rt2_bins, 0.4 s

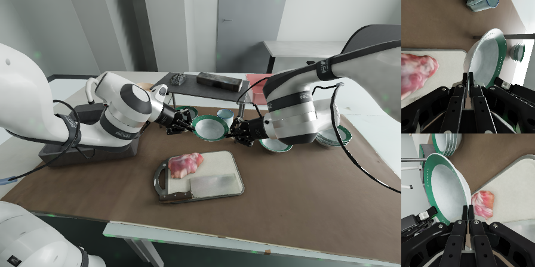R 447 -33 176, 35 74 -57, -25 -52 -82, 5. L 451 112 193, 35 -63 -70, 23 -66 71, 6. Camera -73 3 623, 75 11 -65, 12 -99 -2

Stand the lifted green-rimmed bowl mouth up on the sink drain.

0 129 128 128 128 128 126 168 128 128 128 129 127 128 255
